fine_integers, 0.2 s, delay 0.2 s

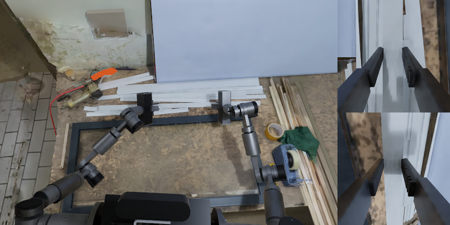R 650 -269 63, 56 6 -82, 82 7 57, 24. L 624 59 58, 54 -38 -75, -82 -7 -56, 24. Camera -10 -31 1221, 46 2 -89, 5 -100 0
64965,-26925,6276,17999,19779,6284,2359,62389,5854,5756,-19389,20349,-10450,2401

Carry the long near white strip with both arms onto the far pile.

67104,-27729,5287,17799,19583,6540,0,64489,5074,4737,-19069,20283,-10674,0
